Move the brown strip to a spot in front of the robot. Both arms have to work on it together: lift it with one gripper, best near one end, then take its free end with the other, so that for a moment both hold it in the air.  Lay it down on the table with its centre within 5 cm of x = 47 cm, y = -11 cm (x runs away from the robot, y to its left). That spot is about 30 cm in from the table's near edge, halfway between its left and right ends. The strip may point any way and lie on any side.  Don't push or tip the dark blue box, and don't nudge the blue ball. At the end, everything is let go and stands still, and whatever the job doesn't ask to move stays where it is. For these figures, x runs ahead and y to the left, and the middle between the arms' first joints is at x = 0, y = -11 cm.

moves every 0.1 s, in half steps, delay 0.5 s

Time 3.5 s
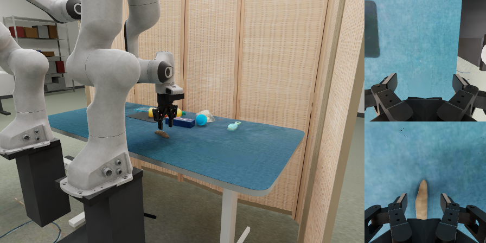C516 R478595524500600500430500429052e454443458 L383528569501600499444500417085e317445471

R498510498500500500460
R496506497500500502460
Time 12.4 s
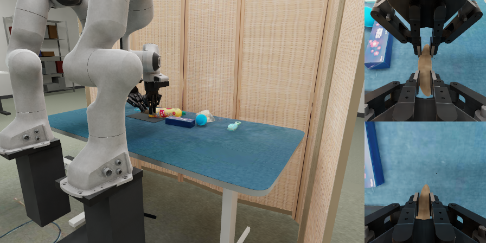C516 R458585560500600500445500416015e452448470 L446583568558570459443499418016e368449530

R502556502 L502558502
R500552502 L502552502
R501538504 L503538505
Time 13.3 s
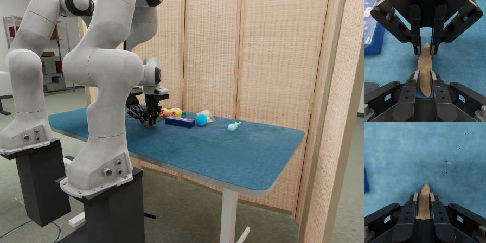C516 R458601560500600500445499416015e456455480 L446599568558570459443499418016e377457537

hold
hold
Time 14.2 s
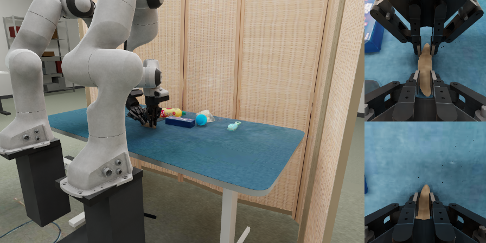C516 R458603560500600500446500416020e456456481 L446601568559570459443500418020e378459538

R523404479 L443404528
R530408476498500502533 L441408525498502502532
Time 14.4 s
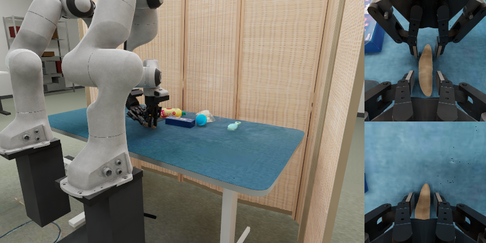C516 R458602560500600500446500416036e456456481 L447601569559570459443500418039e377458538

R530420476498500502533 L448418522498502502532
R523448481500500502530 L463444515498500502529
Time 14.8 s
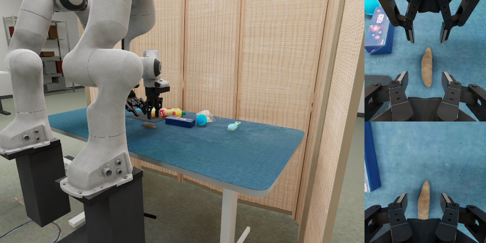C516 R460589559501600500446501416052e453449472 L440588574559570460444501417053e368451534

R503494496500500502505 L495496495
L499500496
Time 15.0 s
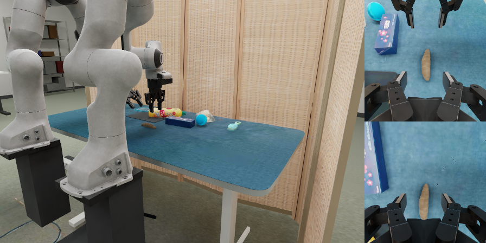C516 R463579557501600500446500416059e451445465 L434578577559570460443501418060e362446530

hold
hold
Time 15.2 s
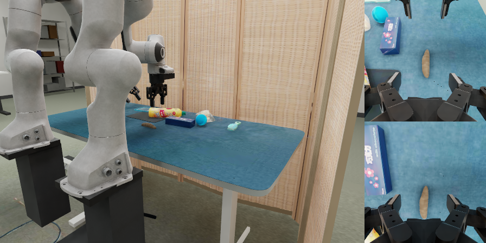C516 R466574556501600500446500416075e450443461 L431572579559570460444500417078e358444528

hold
hold
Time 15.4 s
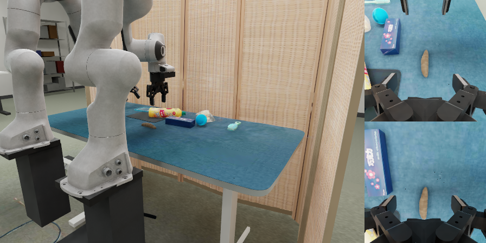C516 R466573555501600500446500416085e449443460 L430571579559570459443500418085e357444527

hold
hold
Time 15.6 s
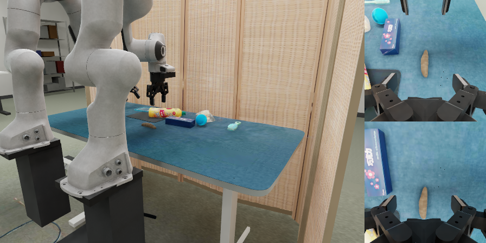C516 R466573555500600500446500416084e449443460 L430571579559570459443500418085e357444527

hold
hold
hold
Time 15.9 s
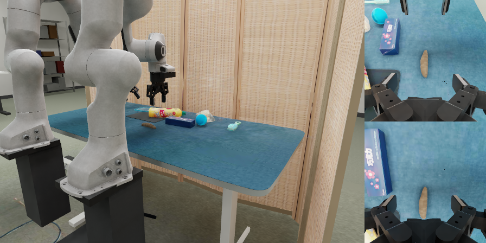C516 R466573555500600500446500416084e449443460 L430571579559570459443500418085e357444527

hold
hold
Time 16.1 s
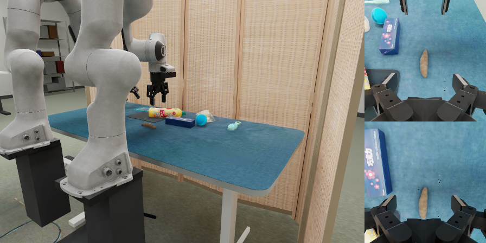C516 R466573555500600500446500416084e449443460 L430571579559570459443500418085e357444527

hold
hold
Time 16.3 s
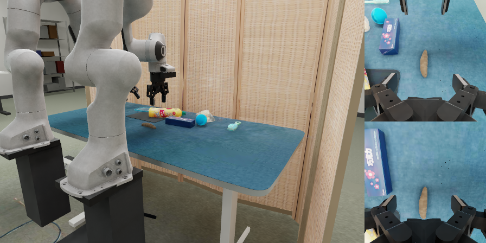C516 R466573555500600500446500416084e449443460 L430571579559570459443500418085e357444527

hold
hold
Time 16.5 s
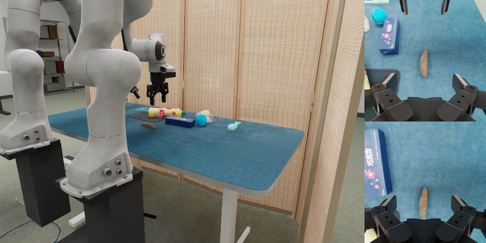C516 R466573555500600500446500416084e449443460 L430571579559570459443500418085e357444527

hold
hold
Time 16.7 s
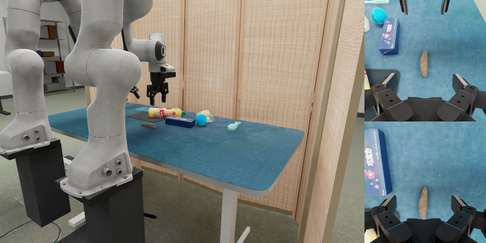C516 R466573555500600500446500416084e449443460 L430571579559570459443500418085e357444527

hold
hold
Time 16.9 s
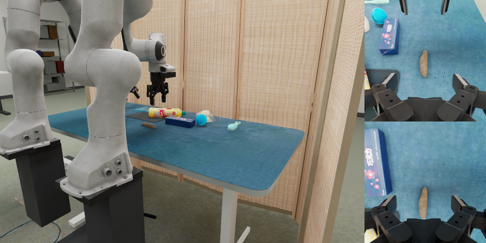C516 R466573555500600500446500416084e449443460 L430571579559570459443500418085e357444527

done
